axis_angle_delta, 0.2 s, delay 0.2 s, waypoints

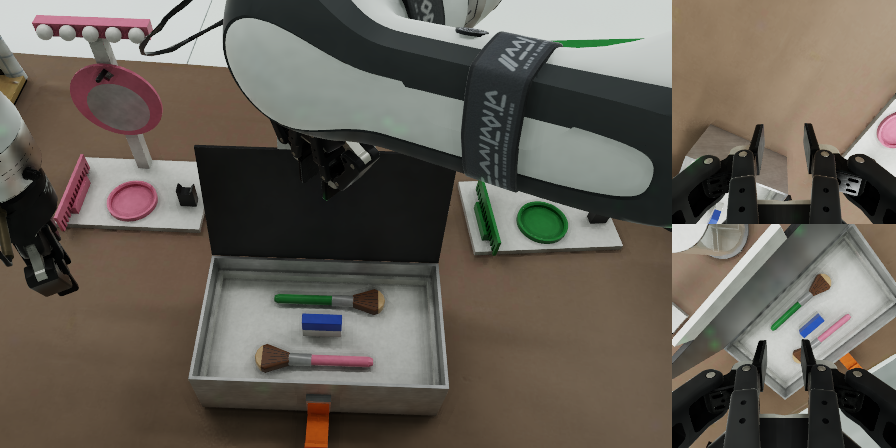R 425 48 281, 4 -2 -100, -66 -75 -2, 31. L 345 331 180, 0 0 -100, 85 52 1, 37. Camera 36 4 733, 59 4 -81, 9 -100 1

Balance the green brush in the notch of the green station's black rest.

right position: -0.7 -0.3 -3.9; rotation: 0.09 -0.07 -0.99 28.4; gripper: 3.0
left position: 0.0 0.0 0.0; rotation: -0.91 0.20 -0.35 0.3; gripper: 3.6
